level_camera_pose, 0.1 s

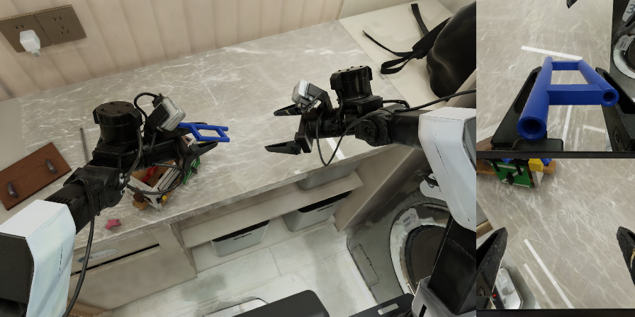R 82 546 404, -86 47 21, 26 6 96, 97. L -65 516 370, 79 31 52, 55 0 -83, 48. Camera 675, 0 85 52, 100 0 0
R521637351414547521526506596097 L484629342579531552555500417048

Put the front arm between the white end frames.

R519635350414548520521498598097 L477628340583531547550498413004
